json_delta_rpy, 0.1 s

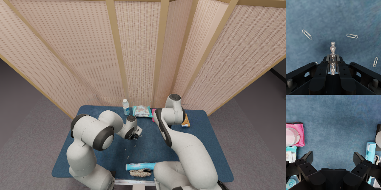R 336 -253 324, 1 -1 -100, -100 -1 -1, 85. L 336 28 44, -6 0 -100, -89 45 5, 11. Camera -119 -44 1171, 67 -2 -74, -1 -100 2

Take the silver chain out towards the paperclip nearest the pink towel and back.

{"left": {"position": {"x": -2.7, "y": 12.6, "z": 0.0}, "grip": 0.00}}
